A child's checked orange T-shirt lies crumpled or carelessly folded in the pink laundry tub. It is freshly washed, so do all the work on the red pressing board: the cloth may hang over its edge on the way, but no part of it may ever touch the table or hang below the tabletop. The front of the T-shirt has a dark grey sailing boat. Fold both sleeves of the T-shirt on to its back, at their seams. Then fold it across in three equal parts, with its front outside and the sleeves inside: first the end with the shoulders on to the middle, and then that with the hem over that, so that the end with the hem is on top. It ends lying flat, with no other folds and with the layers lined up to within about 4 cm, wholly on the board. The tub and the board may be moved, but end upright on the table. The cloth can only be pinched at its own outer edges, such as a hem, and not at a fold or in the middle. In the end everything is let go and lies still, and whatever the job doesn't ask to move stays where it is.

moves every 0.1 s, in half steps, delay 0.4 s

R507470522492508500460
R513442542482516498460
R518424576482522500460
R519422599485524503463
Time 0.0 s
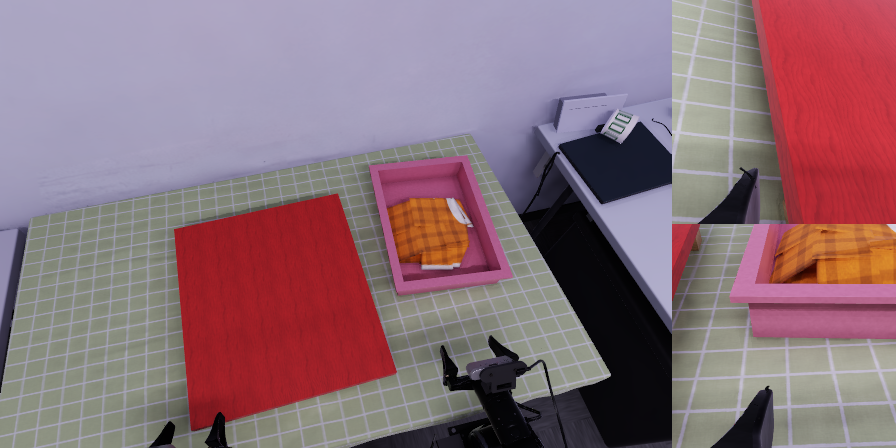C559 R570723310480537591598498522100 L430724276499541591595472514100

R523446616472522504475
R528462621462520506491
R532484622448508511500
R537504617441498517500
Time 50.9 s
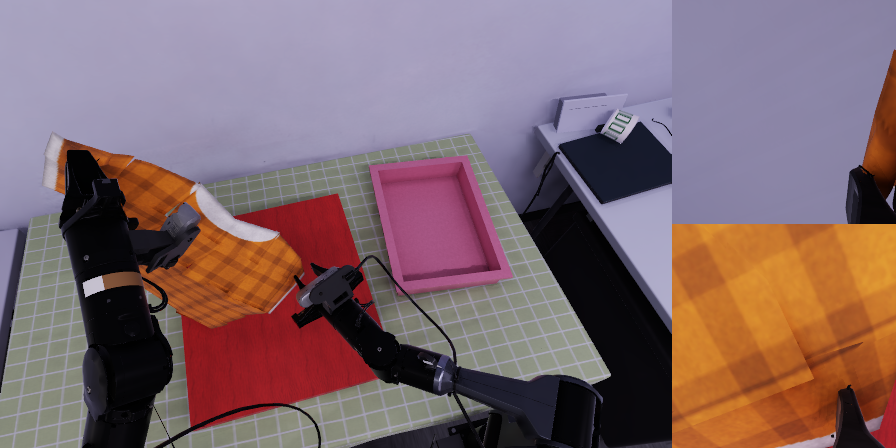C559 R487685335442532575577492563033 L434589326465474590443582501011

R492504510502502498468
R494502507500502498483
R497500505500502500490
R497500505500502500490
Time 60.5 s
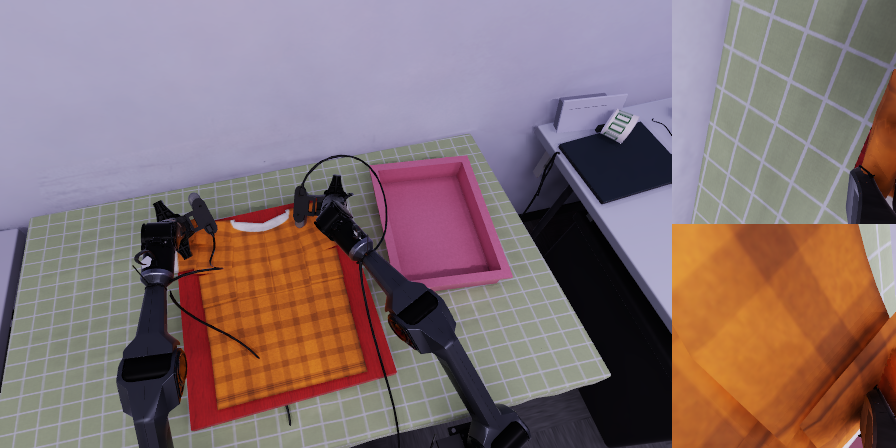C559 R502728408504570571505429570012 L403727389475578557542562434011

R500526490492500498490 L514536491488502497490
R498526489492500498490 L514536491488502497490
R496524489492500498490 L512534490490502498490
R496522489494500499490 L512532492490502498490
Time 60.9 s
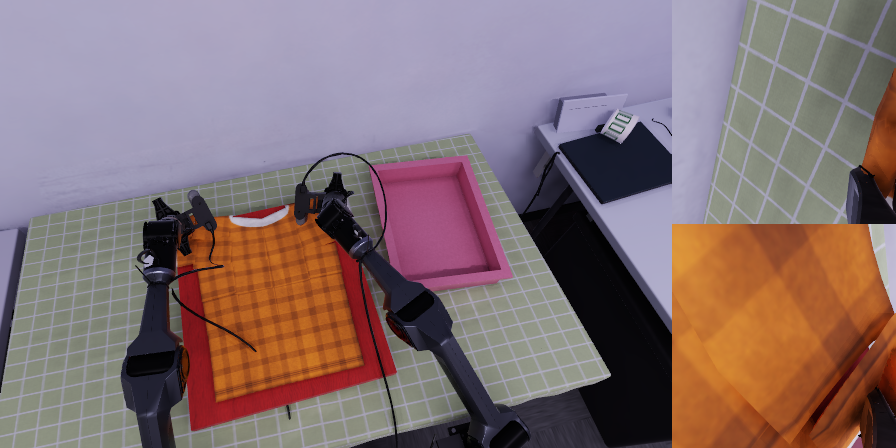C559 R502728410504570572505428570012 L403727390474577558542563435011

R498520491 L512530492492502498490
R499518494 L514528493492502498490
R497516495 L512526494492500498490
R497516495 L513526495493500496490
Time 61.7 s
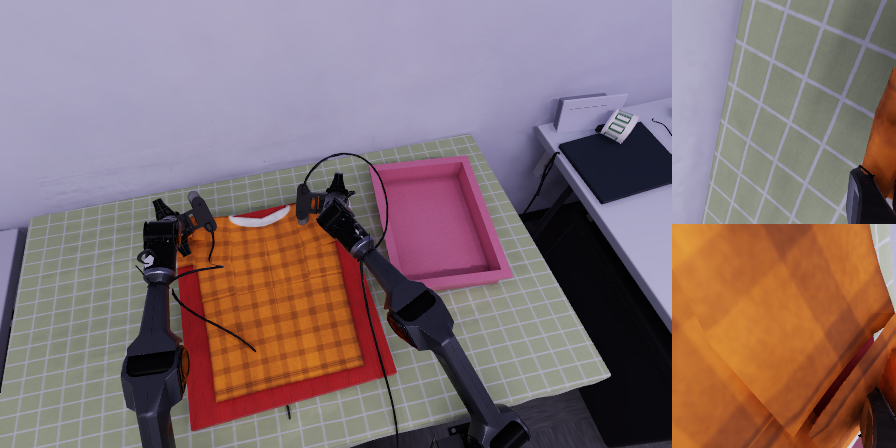C559 R503729410505570571505429570012 L402727390474577558542563435011

R497514495 L513522497495500497490
R497514495 L513522497495500497490
R497514495 L511522496495500497490
R497514497 L511522496
R497514497 L511522496495500497490
R497514497 L511522496495500497490
R497514497 L512522494495500497490
R497514497 L511522496495500497490
R497514497 L511522496495500497490
R497514497 L512522494495500497490
R497514497 L510522494495500497490
R497514497 L510522494495500497490
R497514497 L510522494495500497490
R497514497 L509522496495500497490
R497514497 L509522496495500497490
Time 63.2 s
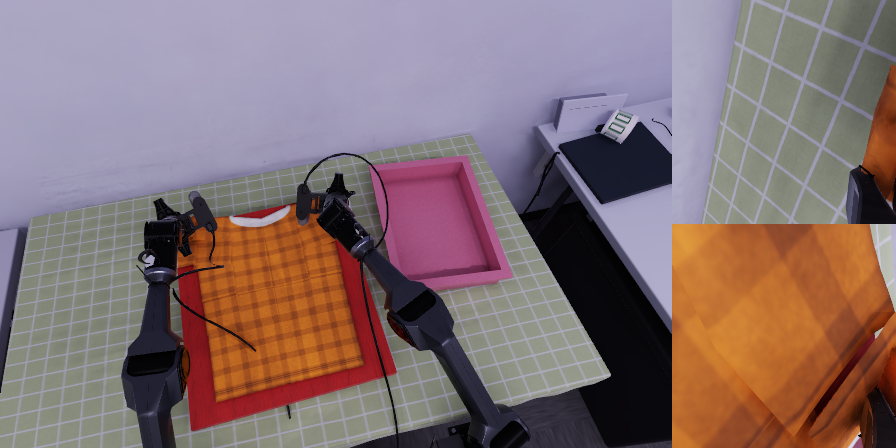C559 R503729410505571571505429570012 L403728390474578558542563434011

R497514497 L509520496495500497490
R497514497 L509522496495500497490
R497514497 L509520496495500497490
R497514497 L509520496
R497514497 L509520496495500497490
R497514497 L509520496
R497514497 L509520496
R497514497 L509520496
R497514497 L509520496
R497514497 L509520496
R497514497 L509520496495500497490
R497512497 L507520495495500497490
R498506500498500500520 L500508498498500500519
R497498503500500500520 L493494503502500500519
R499472477501504504514 L500466480503494497514
R497452448500506508500 L507434459506488493500
R502446437499520522500 L508430444513470480500
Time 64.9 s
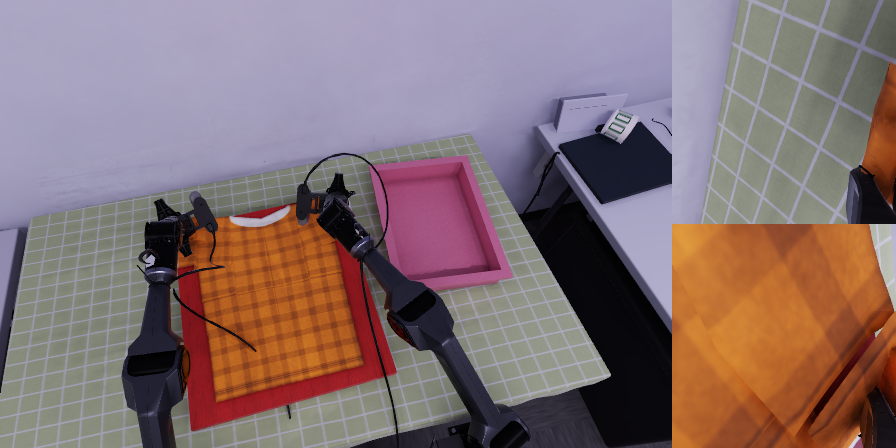C559 R503729410504571570506429571016 L403728390474578557542562433014

R501438443504532538500 L503424449523456472500
R506434456507542551500 L493418457534446469500
R509426467512548556500 L487416464540440468500
R510422472514548558500 L485422466542438466500
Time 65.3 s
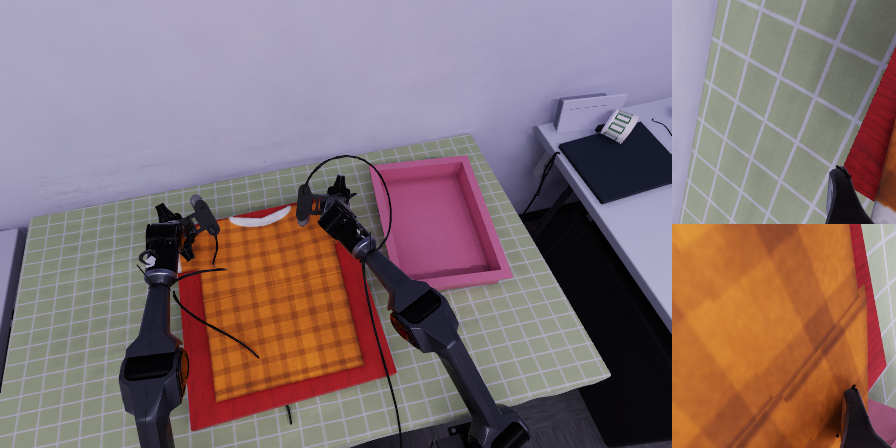C559 R504728403505574567513433573029 L406728383476582552550556434028

R510422474515548559500 L485426466543438465500
R510430474515548559500 L487436464543440463500
R510436474515550559500 L488444462543440463500
R509450469514550558500 L490460461543440463500
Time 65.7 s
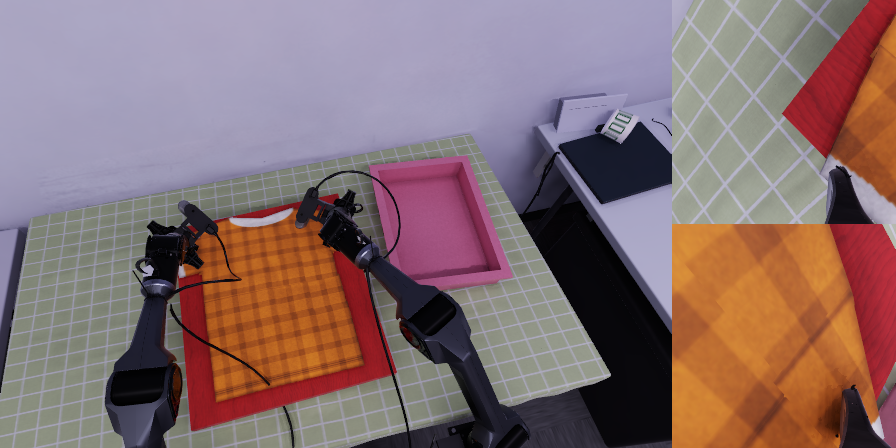C559 R506727393505578563549443566030 L407724373473582551578550462028

R509460467513548560500 L491472459543442463500
R509470467513548560500 L493484459543442463500
R509476467514548558500 L493490459543444463500
R502466484516530540500 L492476480536464475500
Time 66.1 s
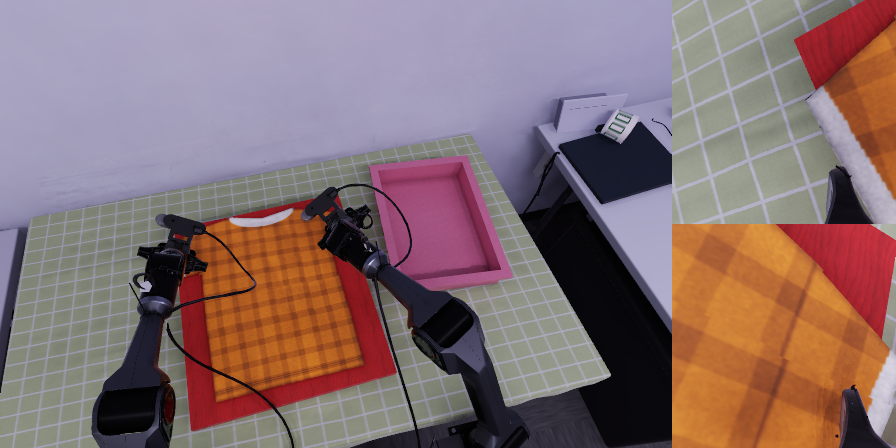C559 R508726386503578562581462544030 L406724364471580552594534501028

R495454503515512524500 L492460500527484490500
R491444514516498510500 L493450515520498500500
R492444517515494505500 L494448519518502502500
R492446517515494505500 L494450517516504504500
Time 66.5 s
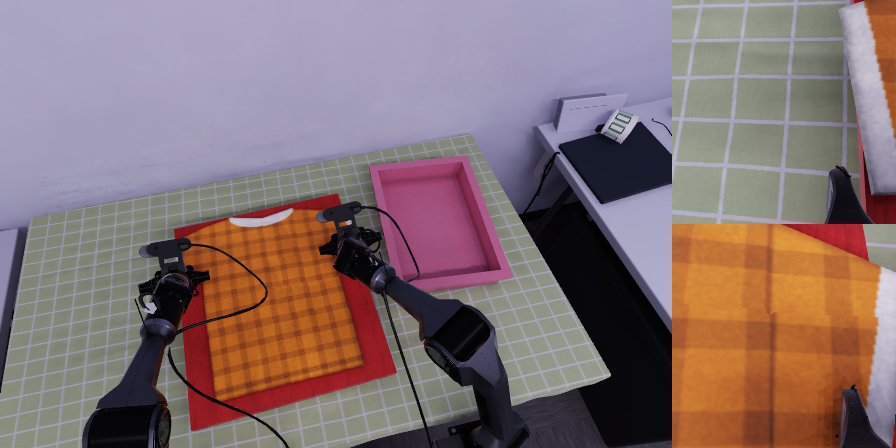C559 R511731377501578562598487516030 L406730353467578553592513537028

R492446517516494504500 L494450517516504504500
R495454513512496503500 L493458513512504503500
R496470509508498502500 L492472508508502502500
R497484505 L494484507
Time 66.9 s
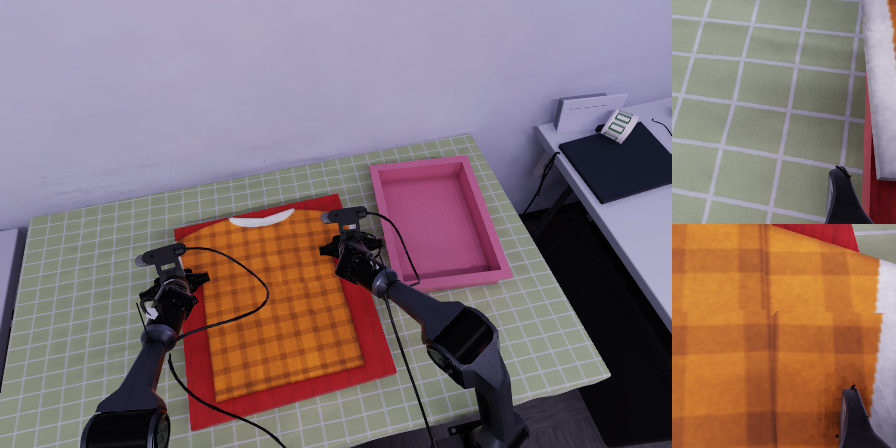C559 R510730377499577563598489515030 L406729353467577555591511540028

R497492503 L495492503
L496498501
hold
hold
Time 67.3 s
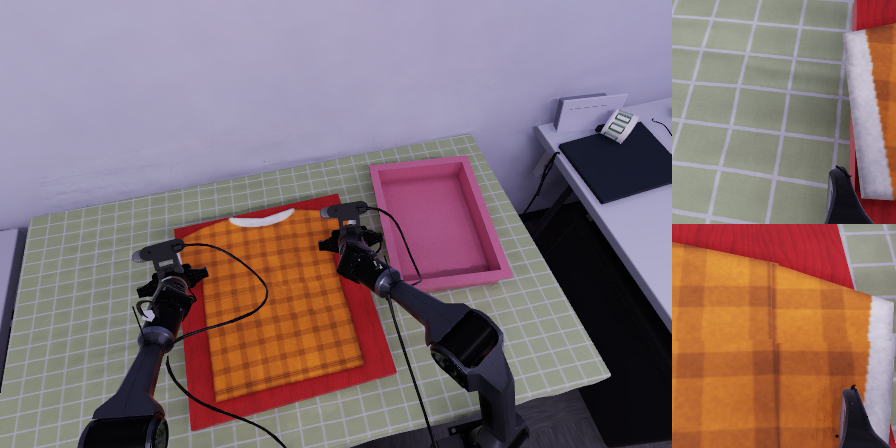C559 R510725379497574567598490516030 L406724355468574559592509538028

hold
hold
hold
R510524502500518500500 L494522527500496500500
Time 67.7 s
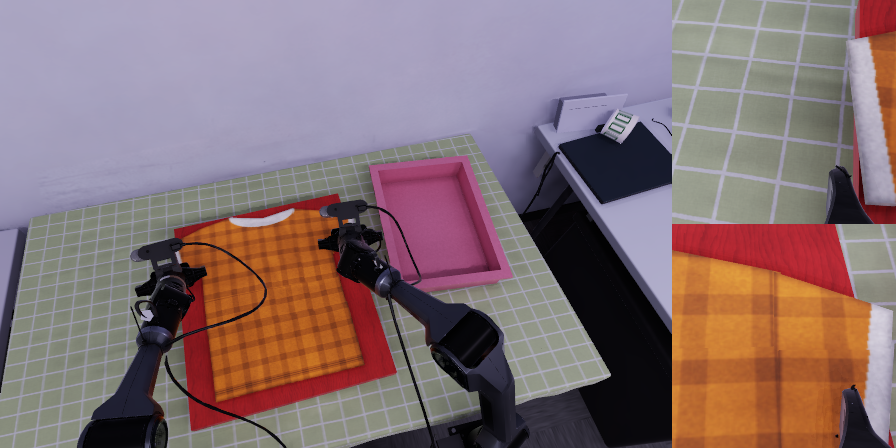C559 R509724379497574567598490516030 L405724355467573559592510539028

R519546506500538500500 L486546554500494500500
R520564513498536500500 L484562554
R519572515497524497500 L483572537
R514552509497510495471 L488550518498498502471
R509528506498506498471 L494524509500498502471
R512524503497504497485 L496526499496498501485
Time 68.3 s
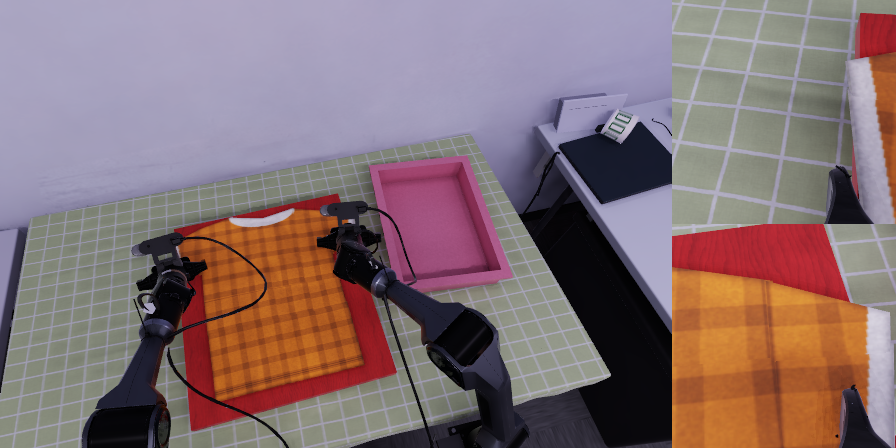C559 R510728380504573568600492503030 L404728361466573560591509540028

R510522500497504497490 L499526496494500501488
R508522500497502497490 L499526496494500501488
R508522500497502497490 L501526496494500501488
R513516478 L506520473
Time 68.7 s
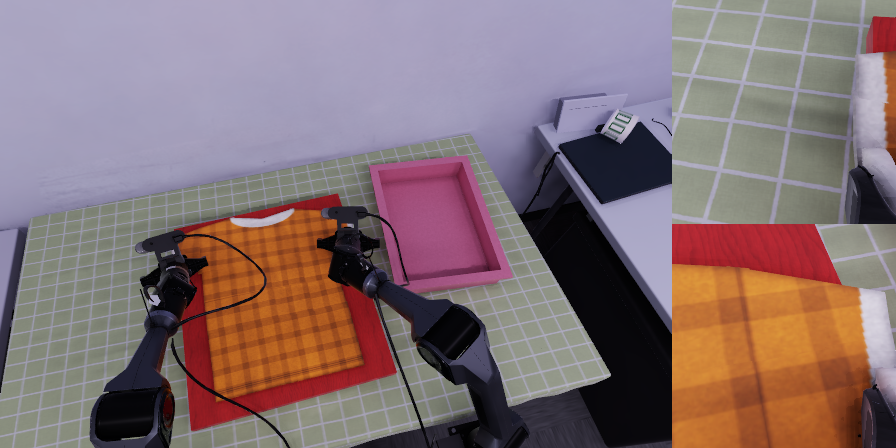C559 R510731381507573568600491500012 L403730364465571561591509541012

R520510457 L511516451
R524506438 L513510433494498499490
R524502428 L517506426
R511482435502500492490 L522486439495500505490
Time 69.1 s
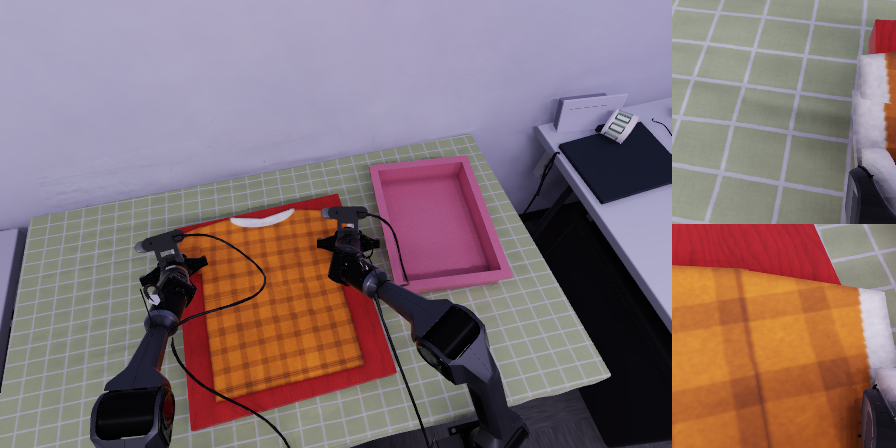C559 R510731381507572569600491500012 L402731364465571561591509541012

R500462445507498489490 L525466454498500510490
R482440461511496488490 L532444476499502514490
R469422475514496491490 L537424492503502515490
R455420482514494491490 L544422504503502515490
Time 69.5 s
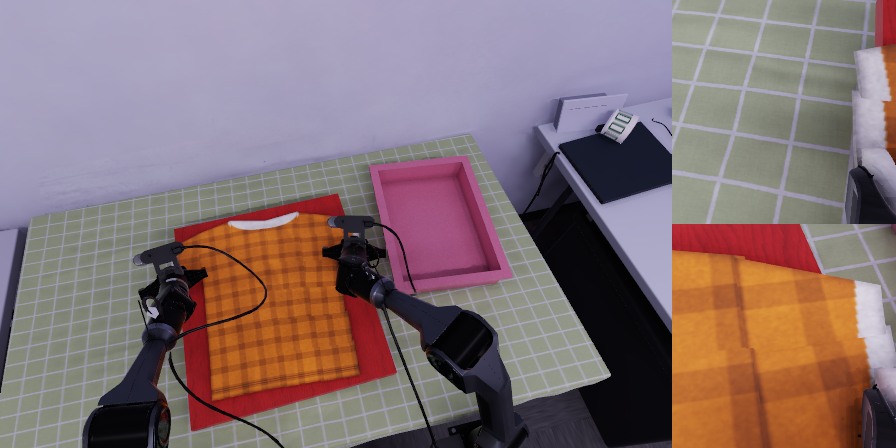C559 R514731373508573568600491499012 L404731354465572560591509541012

R447424482512492490490 L553426510503504515490
R443440481511490488490 L559438511503504513490
R439458478507488487490 L561450510501504513490
R441480479505490487490 L559464509502502511490
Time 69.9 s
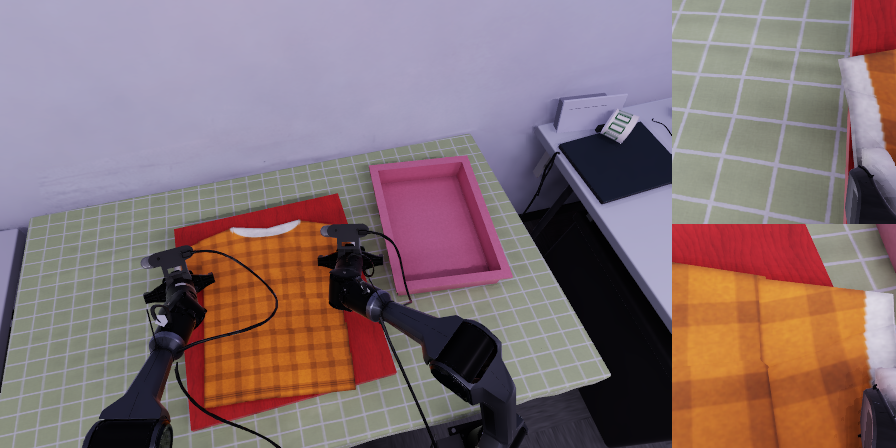C559 R510724368511568572599485499012 L410723352461570559590517540012

R441490479503490486490 L557476511499502512490
R445498479501490486490 L553492510497502512490
R449500482501490486490 L551500509497502512490
R456500484502494492520 L541502507498500508519
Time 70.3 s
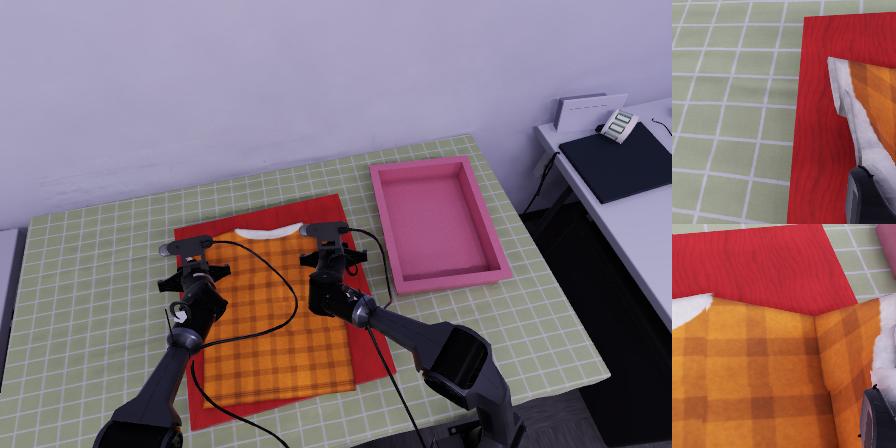C559 R500716366510564576598480504012 L421716355459567561590522537011

R460498485501496496520 L536504504499500504519
R469478475497490497506 L531486491493506503506
R475460464491482496493 L529458480491512502494
R489462485481462494500 L513454489483530502500
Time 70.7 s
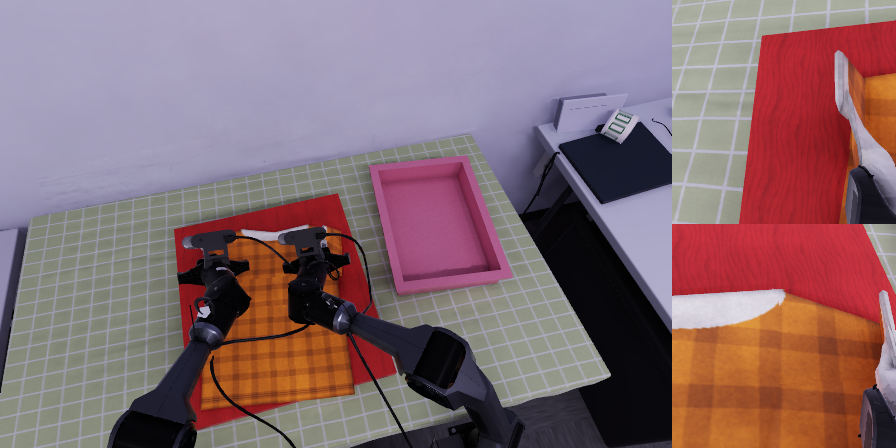C559 R492718364511563577596473509016 L430716358457566562590527534015

R498464508475446492500 L496458499477546503500
R505472532475432494500 L479468512477554503500
R511482543477428495500 L471474520479558503500
R510488545482428498500 L472476524483560502500
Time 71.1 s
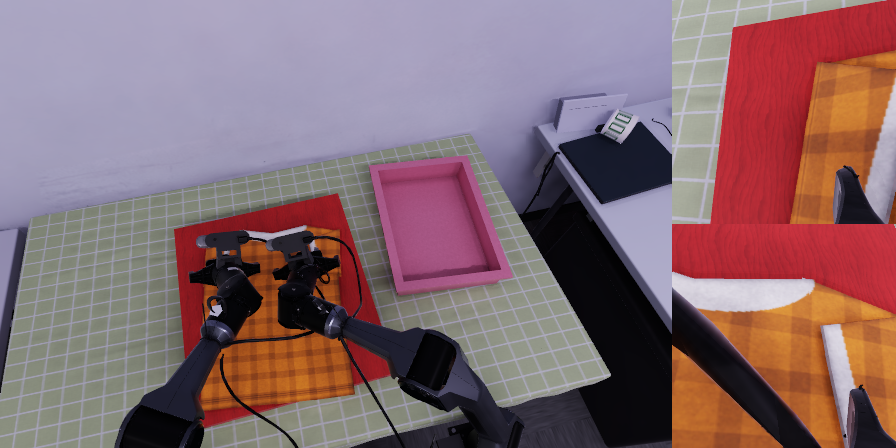C559 R487716360507567574594470518023 L435716357460570560592531525022

R505488542488428499500 L475478527484560500500
R503488544493430503500 L477486530484564496500
R500484545497430503500 L476494525483568494500
R499492551496428507500 L474502523488578489500
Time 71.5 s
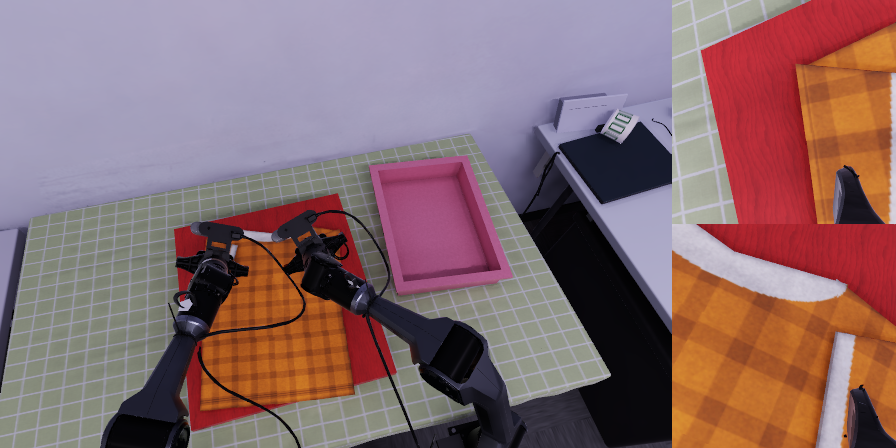C559 R490715368484578560579474555023 L430714360478579557594533491022

R501502551494426507500 L474504523495586487500
R503512550497418514500 L474506525505582487500
R504514546501410523500 L474506525513576487500
R500504527504434519500 L488498516512550490500
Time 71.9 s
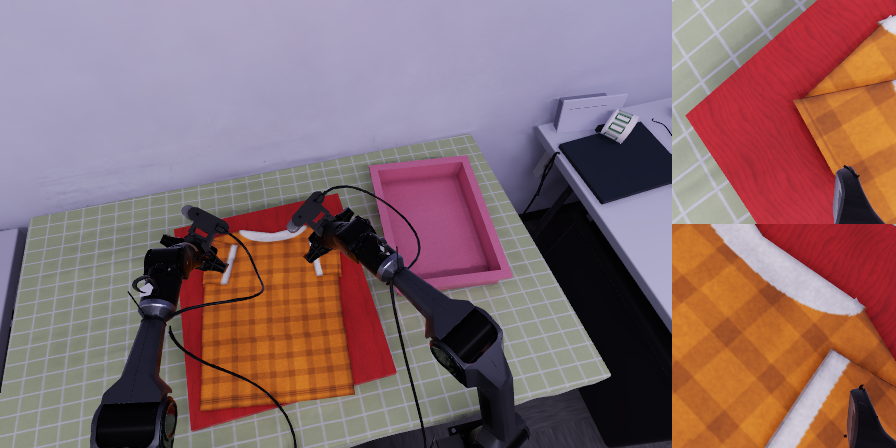C559 R493715377463582545553479582023 L425714366502585553586526455022

R495492505505462513500 L501490504508528494500
R490482492502486509500 L509484498503512497500
R482476488503492507500 L515480497502506498500
R484478490503494507500 L513480497
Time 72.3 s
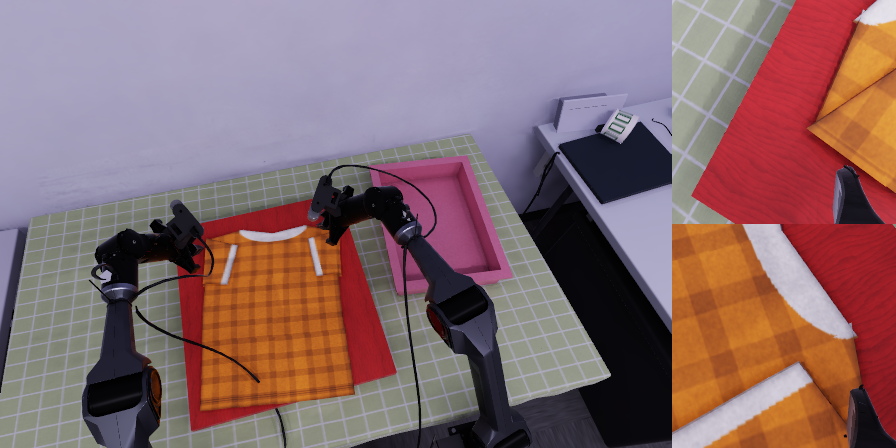C559 R496721387442578522516485598023 L418718371530582549564521426022

R486478491503494505500 L513484497
R490482492 L511484496
R493486494 L509484498
R497490497 L506486499
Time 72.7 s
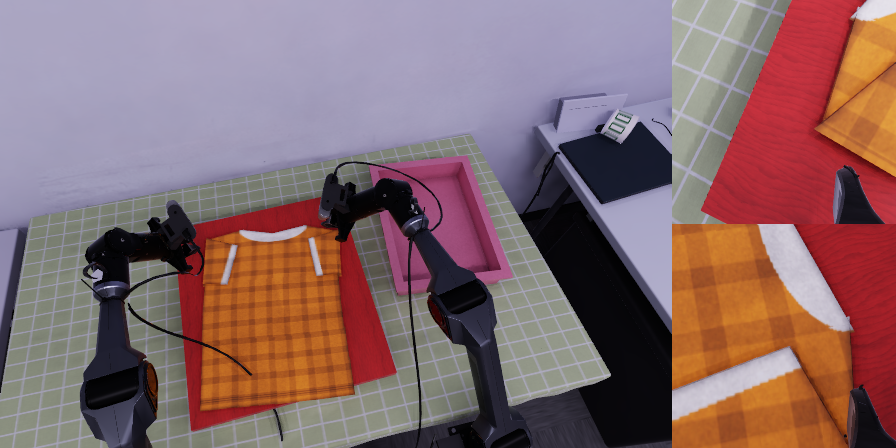C559 R496721388439577519512485598023 L418718371532581549562522424022

R500492500 L504490501
R500492500 L502496500
R500496500
hold
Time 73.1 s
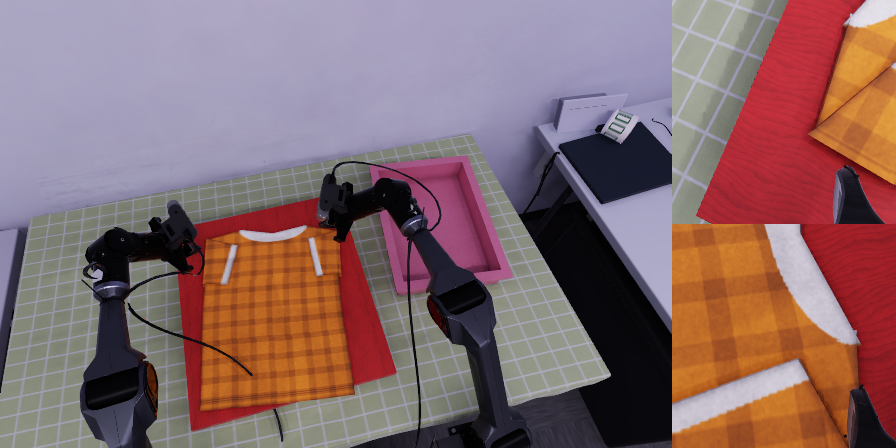C559 R495720387438576518510485598023 L419717371533581549561521424022

hold
hold
hold
R495516503497504495500 L516518520501500496500
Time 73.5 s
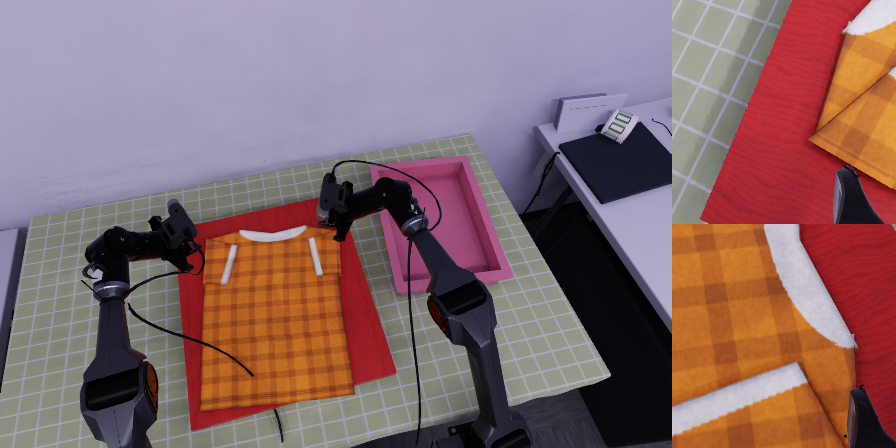C559 R495718387438576519510484598023 L419716371533581549561522424022

R490528506494508490500 L532534538501500494500
R488542510492510488500 L545546555504500493500
R492544506492508490500 L533542544501498494500
R496550507492508488500 L531540544501498494500
R494548507492508488500 L527536545501496494500
R496546509492508488500 L526536547504496493500
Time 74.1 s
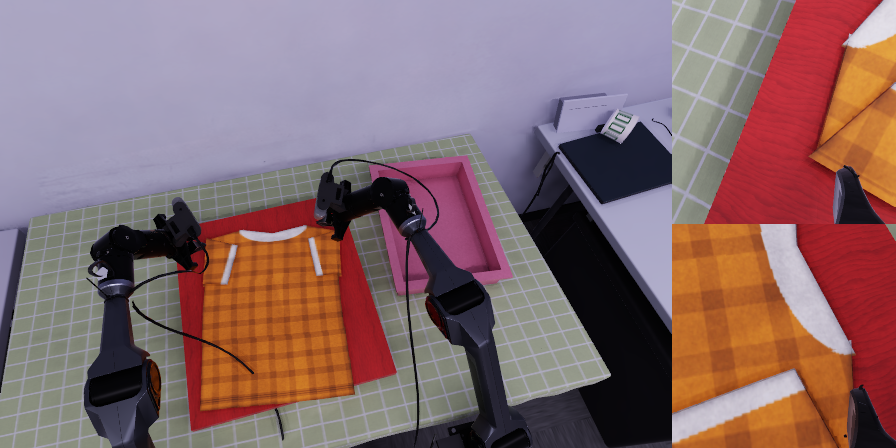C559 R493719387440577520511484598023 L424719375535580549560521423022

R498542508492508490500 L526536541501496494500
R499536506494506492500 L518528531501496494500
R499536504495504493500 L511526523
R499536506497504495500 L506524518
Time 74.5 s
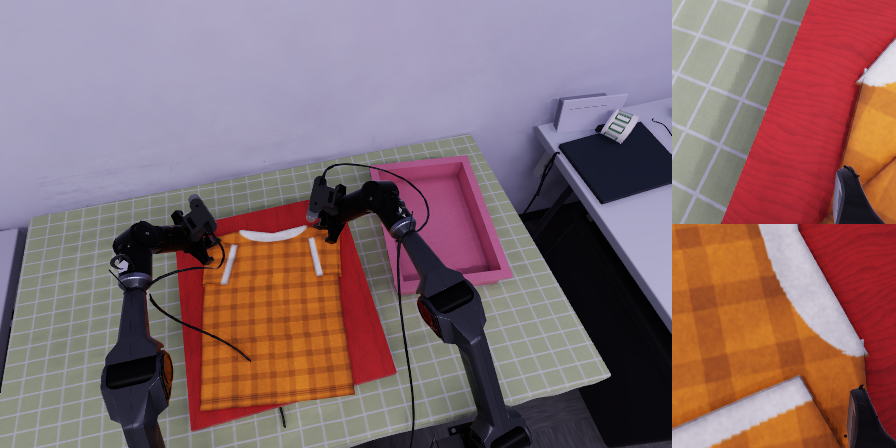C559 R491724388444581520514486598023 L429725381537578550560520423022

R499536506497504495500 L502524517
R498536508 L503526515
R498536508 L503524513
R498532510 L503524513
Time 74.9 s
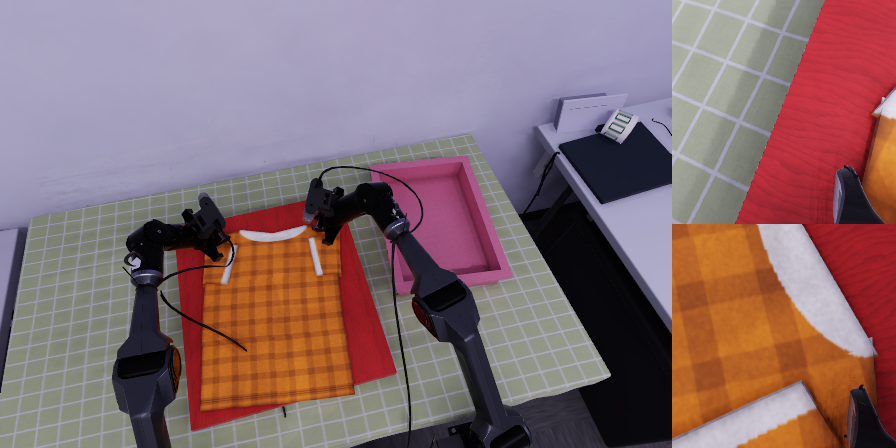C559 R491728388447583519514487598023 L432729385539577550561520423022

R498532510 L505530513
R500530508 L504530511
R501526506499502496478 L502528509498498500477
R501526506499502496478 L501528504496498499477
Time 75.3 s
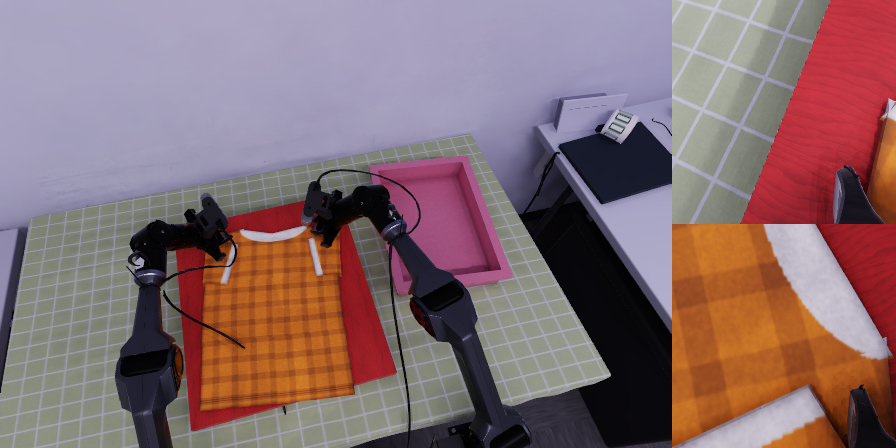C559 R490730388447583518515488598023 L433730386539577551561520423022

R503526505497504495489 L502530502496498499486
R502526502497502497489 L503528503496498499487
R503526503497502497489 L503528503496498499487
R503524503 L504526501
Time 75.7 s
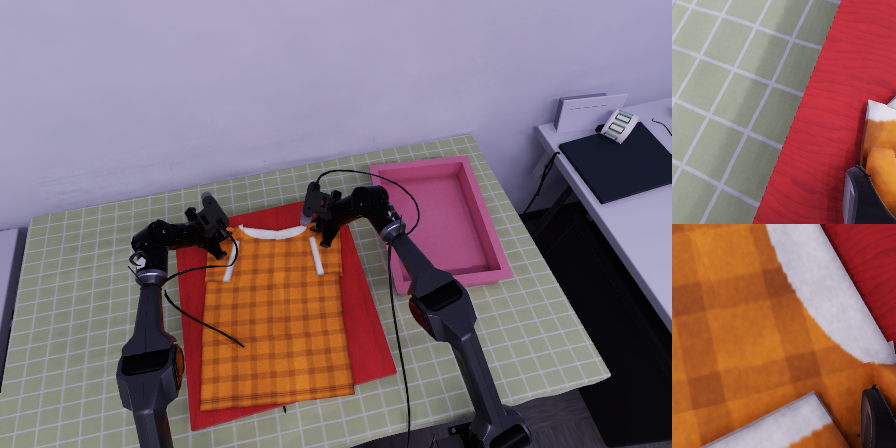C559 R489731389447583519515487598012 L432730387538576552561521424013

R504524501 L504524501
R504522499 L502524498
R504520499 L502524498
R504520499 L502524498
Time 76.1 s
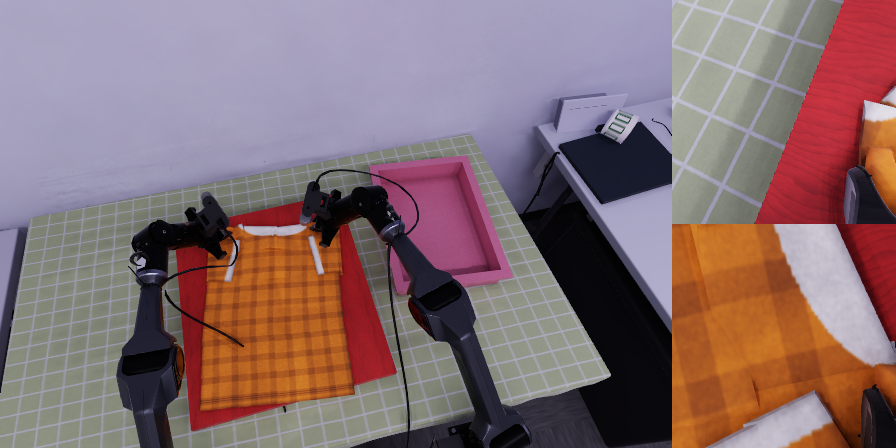C559 R489731389447583520515487598012 L433730387538576553562522424013

R502518498 L503524497
R502518498 L503522497
R502518498 L503522497
R502518498 L501522496
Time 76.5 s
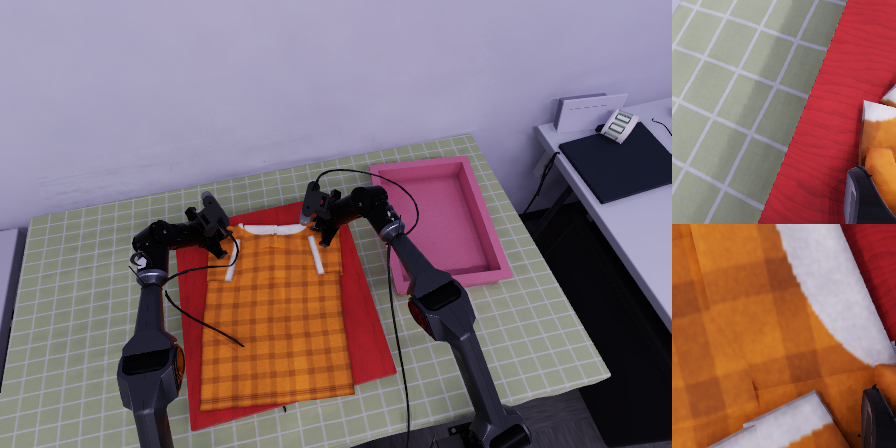C559 R489731389447583520516487598012 L433730388538576553562522425013

R502518498 L501522496
R503456488502498511490 L503458488506502493490
R500392480507494524490 L502392480517504487490
R502356447509486535490 L507358448520510482490
R502320427513480542490 L506326428527512479490
R505320403519474541490 L502332400529516482490
R507340387522472538490 L504354382526518485490
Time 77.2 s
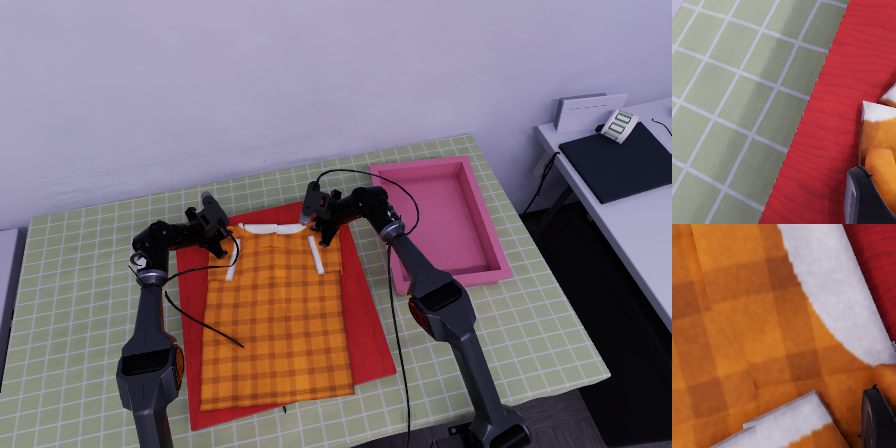C559 R489730388446582518516488598012 L434729386541574553562520424013

R510378371526470530490 L508392362523520491490
R512404365527470525490 L510420355519522496490
R514434364533470516490 L511450351516520502490
R513452361539472511490 L511468353515520507490
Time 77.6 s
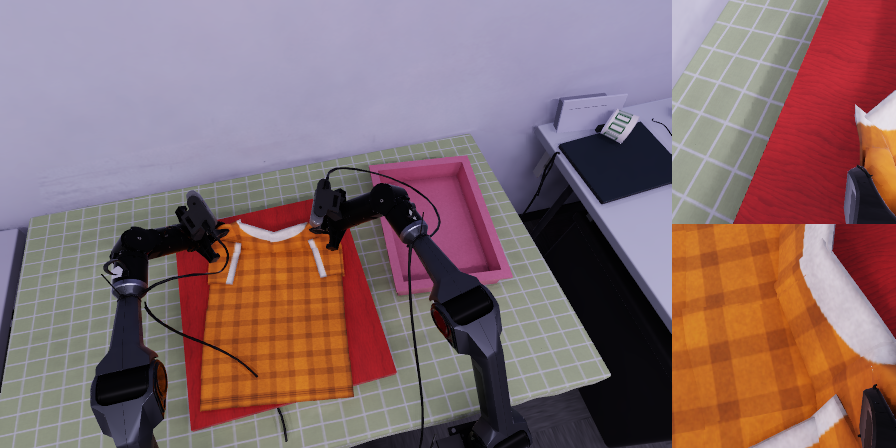C559 R490710373429570512505488599012 L436707373552562558560521423012

R509480369542476503490 L510492363508516512490
R507498377541480499490 L509510371503514515490
R506522391537486492490 L507528387493512515490
R506542399532488487490 L506550399484512515490
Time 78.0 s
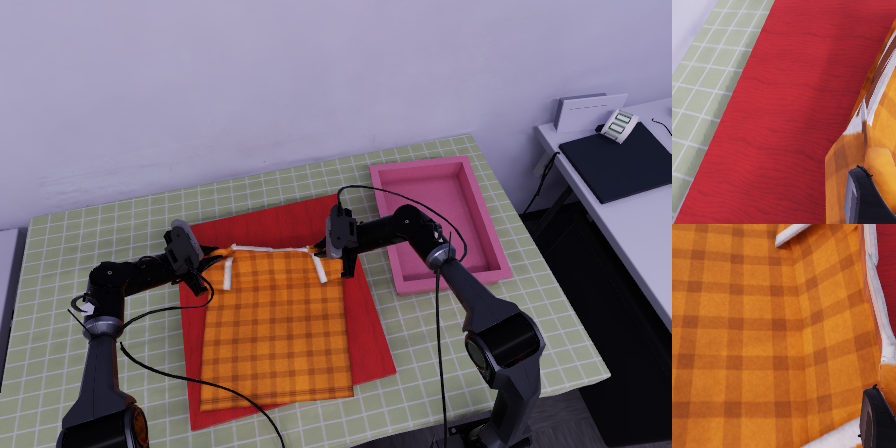C559 R494703351423563508490476597012 L439700350559558556552525419012

R506558417524494485490 L501554420480510514490
R508568436518500484490 L498550436483510513490
R508552463516504485490 L498542454486508509490
R504528484518506492490 L497538467488508508490
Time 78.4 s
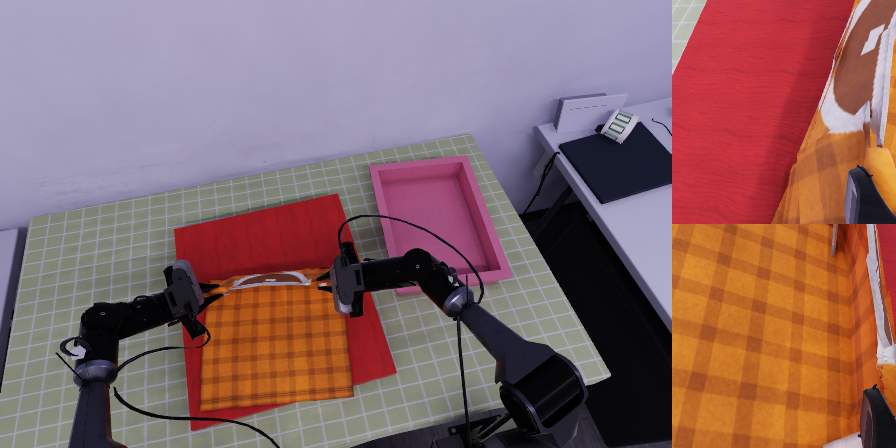C559 R495704334424563517480452586012 L441705331559564550545525414012

R501502496515504499490 L497520479493506505490
R500484500509504504490 L496508489
R500474502507502506490 L497500493
R500474502505502505490 L498498491
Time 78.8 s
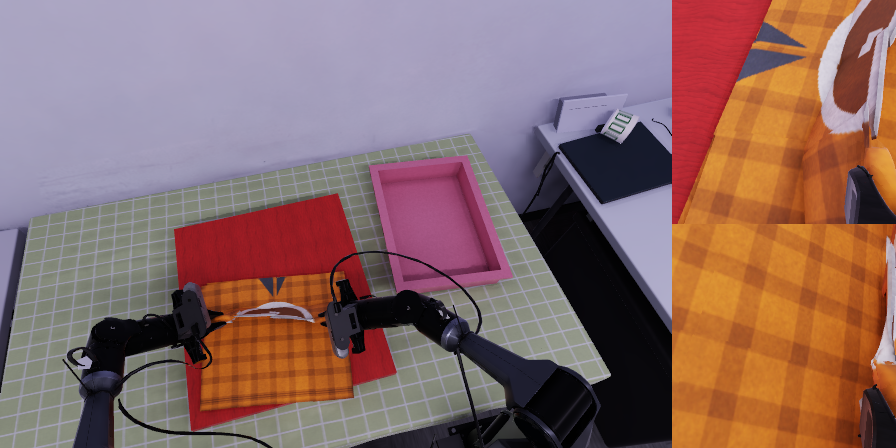C559 R496719324433571519472452583012 L441715323557571540541517411012

R500474500505502505490 L496498491
R500472500505502507490 L495498493
R500478502503502505490 L495498493
R500486502 L497498493
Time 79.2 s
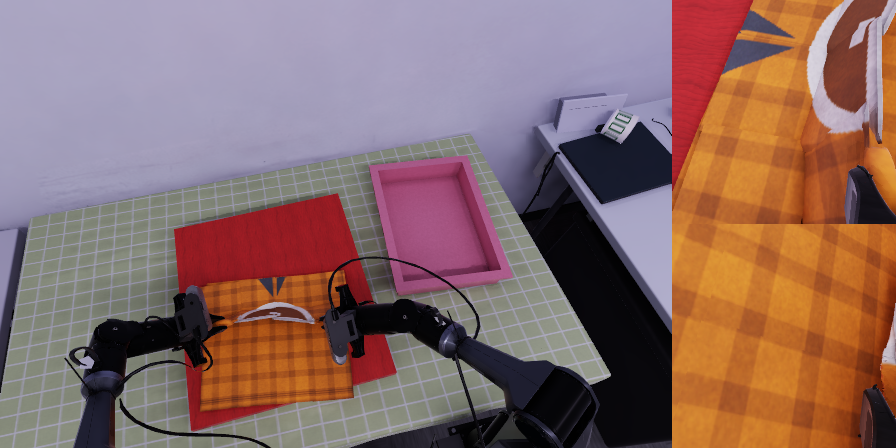C559 R496721323434572521472451582012 L442716323557572539541516410012

R498492502 L499496496
R500494502 L498496498
R500494502
R500496502
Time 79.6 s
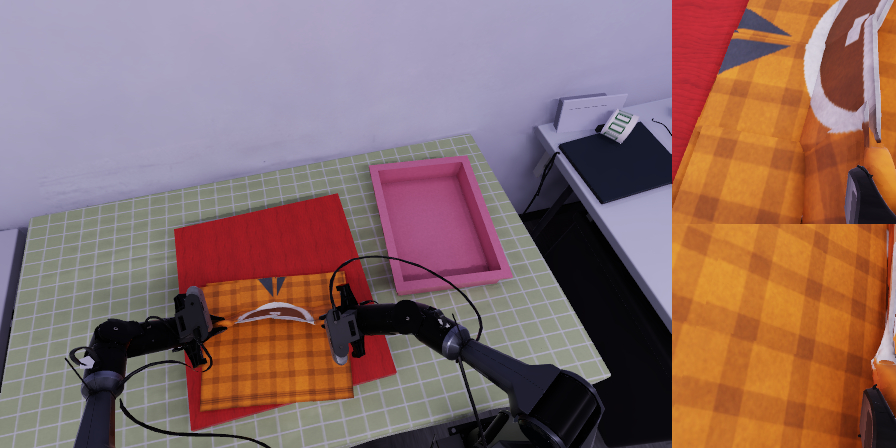C559 R496718323433570522474449582012 L442716322557572538539516410012

R500496502
hold
hold
hold
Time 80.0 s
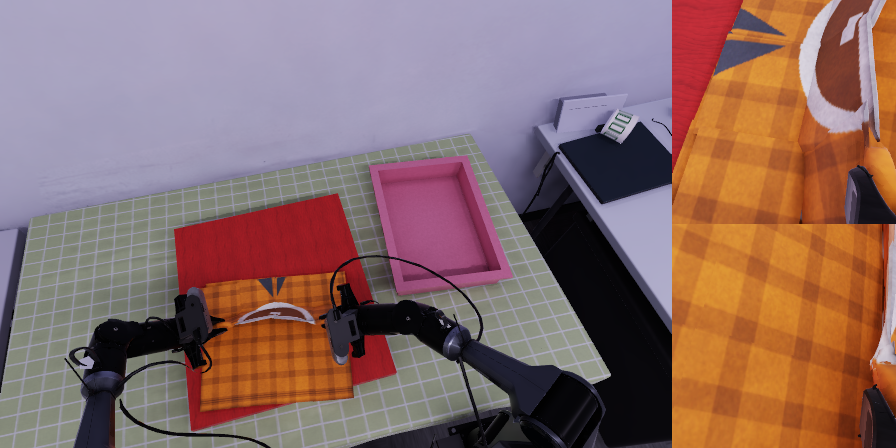C559 R496718323432570522474449582012 L442716322557573537539516409012

hold
hold
R500502500500500500520 L500500502500500500518
R500504500500500500520 L500500502500500500518
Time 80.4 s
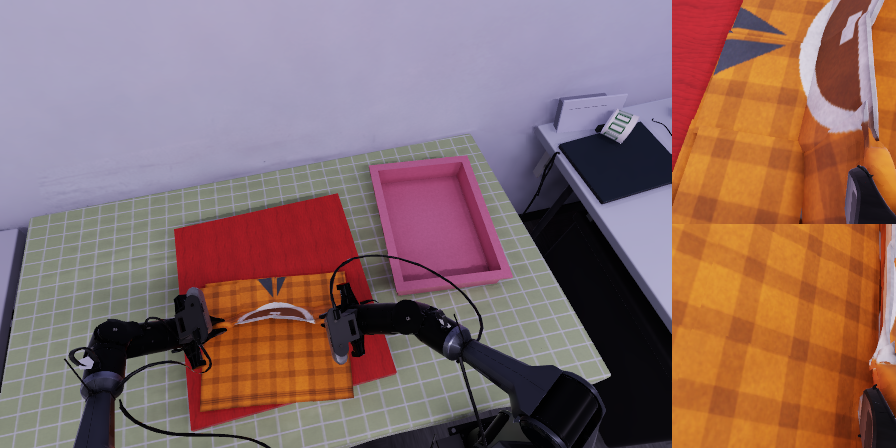C559 R496717323432570523474448582012 L442716322557573537539516409012

R518476484496500501514 L480472489505492505513
R538448468491502504500 L460442479512486511500
R522444431469506509500 L439426472517478516500
R499460405448508513500 L429426468518476518500
R479490393438508513500 L421432468520472521500
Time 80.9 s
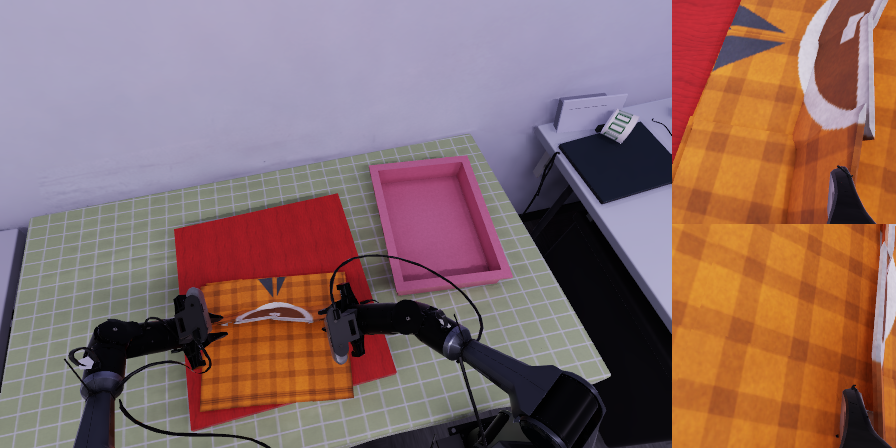C559 R496716323432569523475448582030 L441716321556573538540516410028

R470508389436506510500 L419434467519472523500
R470540395441504507500 L448458478513480515500
R473564400444504504500 L476480490506490508500
R476586406449502499500 L494494499
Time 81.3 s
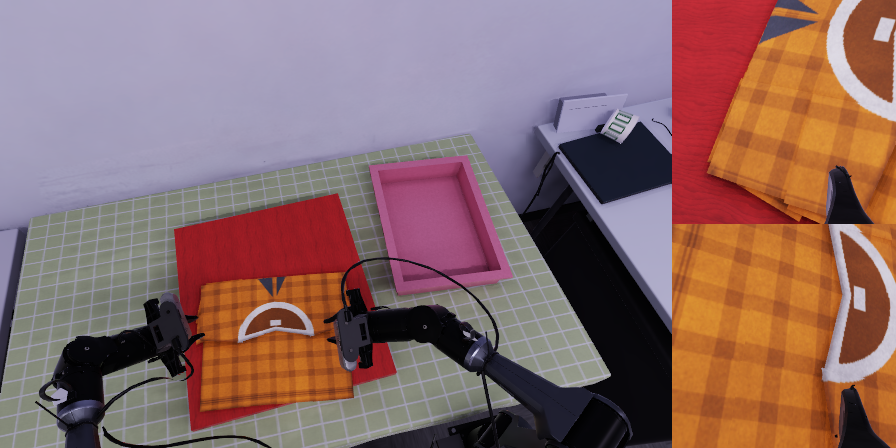C559 R498708311428569512481464591030 L429703317542574553549531418028

R474600414454502496500
R483574447472502498500
R491544475486502499500
R497518495
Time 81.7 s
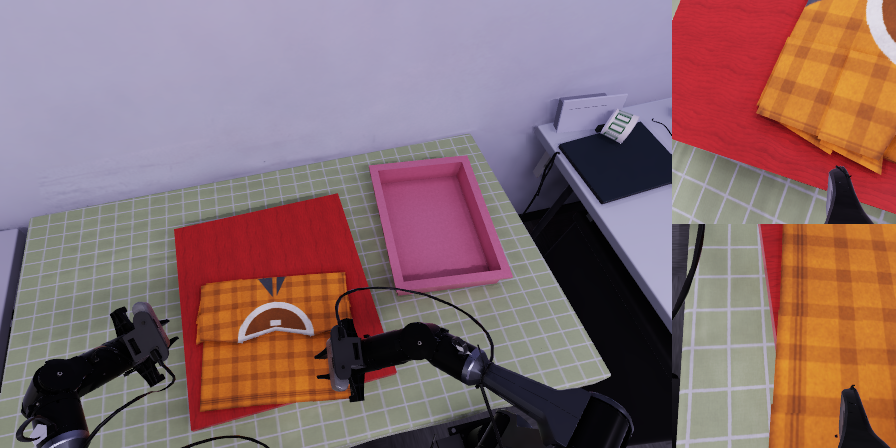C559 R493714294426567492484494598030 L422698314532574559553538424028

R500514498
R502516498
R502516498
R502512500
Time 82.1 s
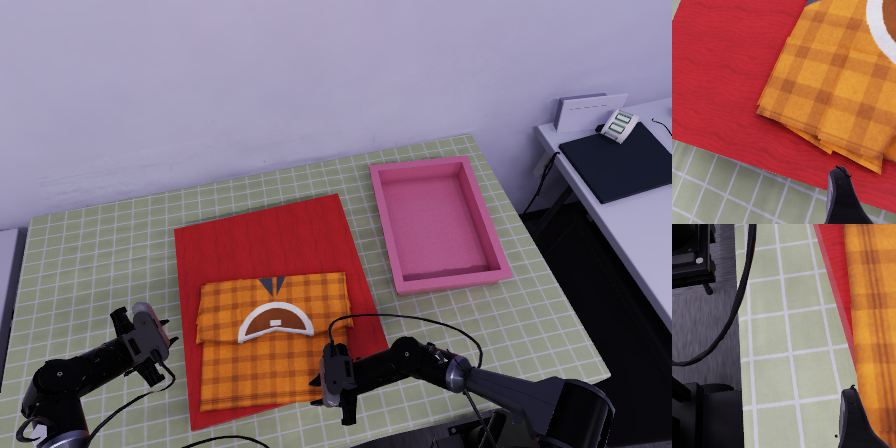C559 R491722288426565485485505599030 L422697313532574560553538424028

R502508500
R502504500
hold
hold
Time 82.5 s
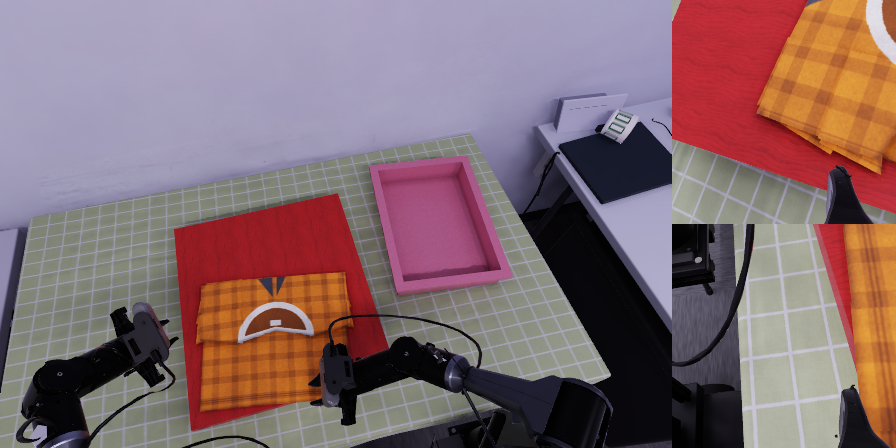C559 R491723288426566485485506599030 L422697313532574560553538424028

hold
hold
R466522495500506500500
R430542491500512500500
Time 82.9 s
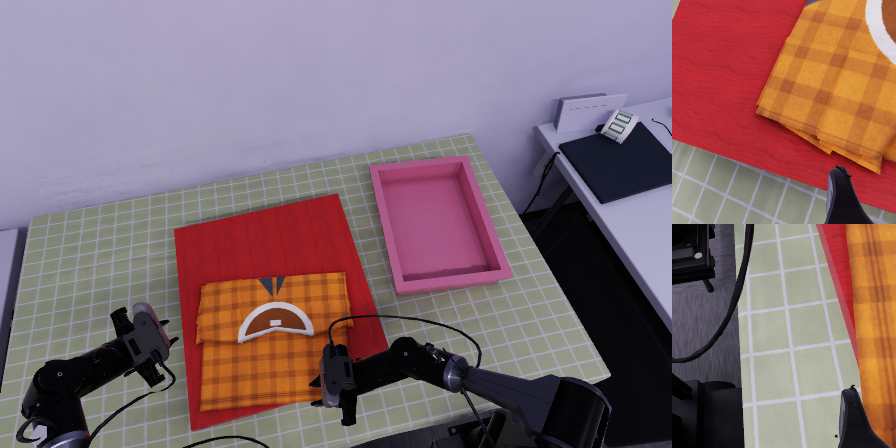C559 R491724288427566485485506599030 L422697313532574560553538424028

R428554492500510498500
R442550501502508498500
R467526503502502500470
R487516505502502500470
R498514502500500498485
R502516502501500496489
